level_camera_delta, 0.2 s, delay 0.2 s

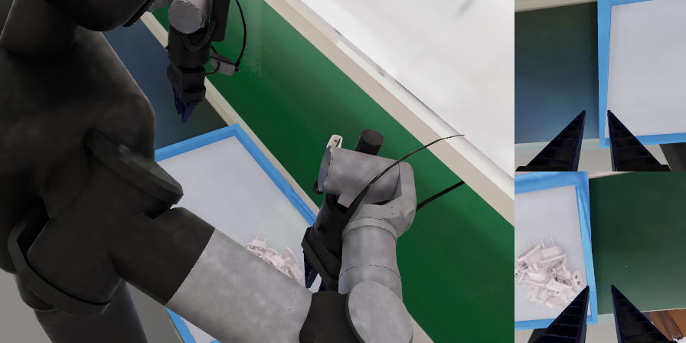R 100 858 472, -13 99 -5, 44 1 -90, 31. L -169 847 911, -13 99 -5, 44 1 -90, 31. Camera 955, 0 75 66, 100 0 0

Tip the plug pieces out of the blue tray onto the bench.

R497514508500500500499 L495516495500500500499
